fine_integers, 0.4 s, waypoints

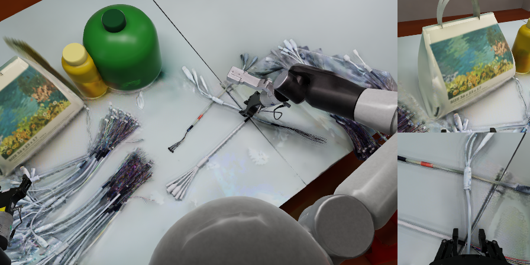R 397 -405 55, 37 18 -91, 46 -89 1, 33. L 567 317 169, 78 -24 -58, -29 -96 0, 69. Camera 108 2 1091, 28 -20 -94, -59 -81 0
39729,-40520,5463,-29030,-7093,-6329,3350,56655,31696,16857,26517,-3907,13645,6940

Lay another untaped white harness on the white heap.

40765,-40233,1685,-29162,-7002,-6160,3410,56655,31696,16857,26517,-3907,13645,6940
